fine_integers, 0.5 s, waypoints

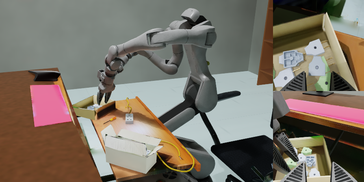R 493 -264 168, 76 41 -50, 47 -88 0, 45. L 538 -141 61, 11 -41 -91, -95 -30 2, 44. Camera 962 1689 818, -32 -88 -34, -94 34 0
49322,-26360,16781,-24486,-6178,-14168,4483,53785,-14064,6115,22872,-16679,4927,4357

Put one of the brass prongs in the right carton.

49260,-26361,16741,-24498,-6173,-14177,4656,47975,-7599,12635,25572,-14484,3485,4499
